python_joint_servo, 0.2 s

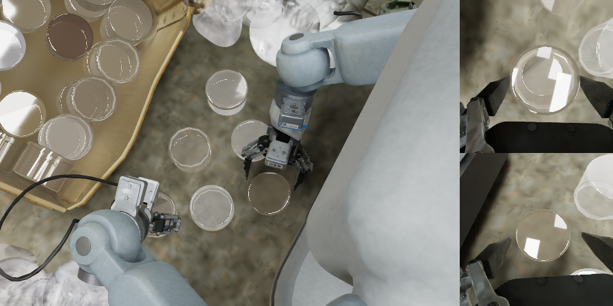R joints -78 69 3 88 -38 8 -63, 138 -2 35, -17 62 -77, 96 27 0, 101. L joints 68 -66 -13 -92 45 26 69, 322 169 61, 6 -26 -96, -97 -25 1, 93. Camera 130 189 1067, 11 -20 -97, -87 -49 0
right.servo_j([-1.368, 1.205, 0.050, 1.536, -0.663, 0.144, -1.093])
right.gripper.move(0.101)
left.servo_j([1.185, -1.148, -0.228, -1.602, 0.786, 0.459, 1.212])
left.gripper.move(0.093)

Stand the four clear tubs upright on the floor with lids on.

left.servo_j([1.191, -1.159, -0.240, -1.590, 0.803, 0.454, 1.204])
left.gripper.move(0.072)
